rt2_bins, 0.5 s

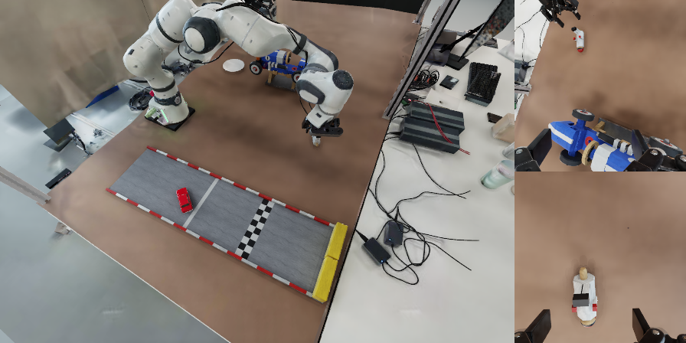R 715 -366 94, -14 24 -96, -90 -43 3, 88. L 303 -114 361, 54 -12 -83, -81 -35 -47, 87. Camera 846 -1128 869, -28 48 -83, 87 49 -2

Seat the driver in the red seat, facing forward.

0 128 130 117 128 128 128 0 128 127 127 128 127 128 1
